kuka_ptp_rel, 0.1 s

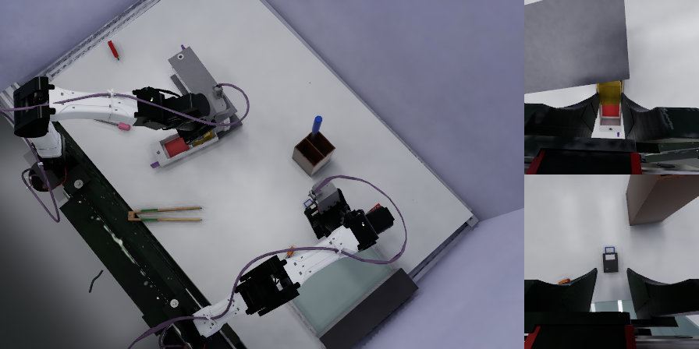R joints -12 134 114 -75 -45 -96, 452 -295 59, 8 71 -70, 99 -11 0, 58. L joints -33 103 76 -34 -9 -16, 350 95 78, 47 -13 -87, -26 -97 1, 40. Camera 199 -348 1356, 15 18 -97, 75 -66 0

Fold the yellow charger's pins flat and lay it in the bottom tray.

R: GRIP(58.2)
L: PTP_REL {A1 0.01, A2 0.21, A3 -0.20, A4 0.43, A5 0.00, A6 0.00}
L: GRIP(20.4)
